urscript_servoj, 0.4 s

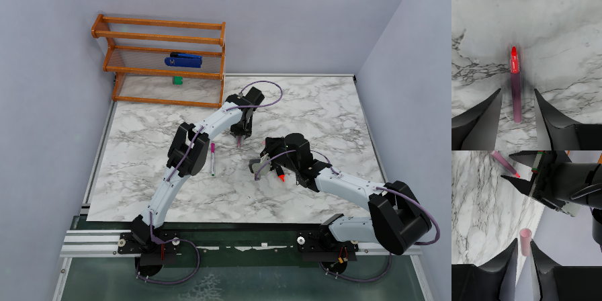R joints 32 73 30 14 -7 -94, 328 -110 120, 66 57 -49, 37 31 87, 11. L joints -40 142 127 -56 -10 -31, 419 -19 16, 34 -4 -94, -11 -99 1, 34. Camera -171 52 941, 49 -1 -87, -1 -100 1
servoj([0.5651, 1.2823, 0.5237, 0.2411, -0.1299, -1.6433]) # right
rq_move(221) # right
servoj([-0.6989, 2.4837, 2.2163, -0.9833, -0.1789, -0.5455]) # left
rq_move(153) # left

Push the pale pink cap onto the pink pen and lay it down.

rq_move(255) # right
servoj([-0.6991, 2.4794, 2.2134, -0.9853, -0.1795, -0.5514]) # left
rq_move(255) # left
